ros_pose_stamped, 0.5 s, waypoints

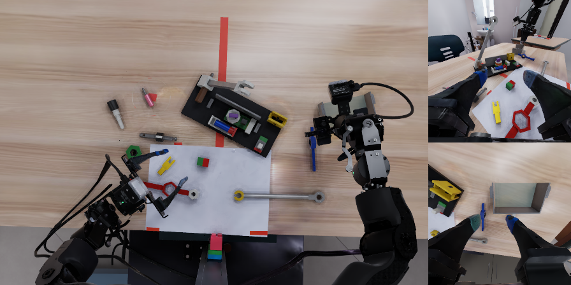R 354 -248 89, 16 5 -99, 25 -97 -1, 48. L 244 107 110, 62 -79 -1, -79 -62 -1, 69. Camera 222 20 1209, 7 0 -100, 4 -100 0
right_pose: {position: {x: 0.3543, y: -0.2483, z: 0.0888}, orientation: {x: -0.989, y: -0.124, z: -0.084, w: 0.017}}
right_gripper: {position: 0.0482}
left_pose: {position: {x: 0.2443, y: 0.1073, z: 0.1098}, orientation: {x: 0.637, y: -0.315, z: 0.634, w: 0.306}}
left_gripper: {position: 0.0686}

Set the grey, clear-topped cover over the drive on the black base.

right_pose: {position: {x: 0.3591, y: -0.2450, z: 0.0713}, orientation: {x: -0.988, y: -0.125, z: -0.084, w: 0.016}}
right_gripper: {position: 0.0133}
left_pose: {position: {x: 0.2446, y: 0.1076, z: 0.1094}, orientation: {x: 0.637, y: -0.316, z: 0.633, w: 0.305}}
left_gripper: {position: 0.0701}
